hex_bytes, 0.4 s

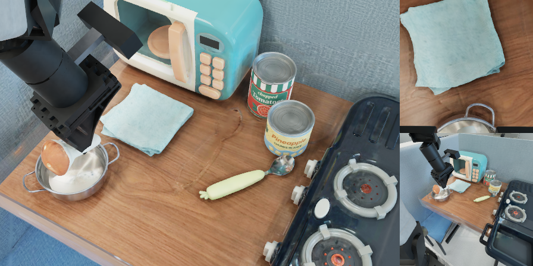R -164 530 378, 30 94 16, 67 -9 -74, 11. Camera 588, 0 80 60, 100 0 0

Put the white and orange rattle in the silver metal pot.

7CA8058798087F1802ED0
